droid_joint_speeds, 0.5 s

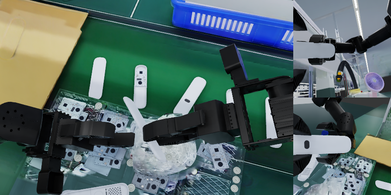R joints -95 -35 98 -89 -149 53 2, 383 81 227, -23 84 -49, 33 -40 -85, 36. L joints -42 59 -65 -85 -67 -38 72, 380 136 203, 8 -90 43, 29 -39 -87, 72. Camera 145 22 762, 50 15 -85, 29 -96 0

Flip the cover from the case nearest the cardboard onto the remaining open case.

[-0.10, -0.01, 0.09, 0.02, -0.19, -0.02, -0.28, 0.73, 0.13, 0.14, -0.02, -0.08, 0.80, -0.06, -0.45, 0.22]
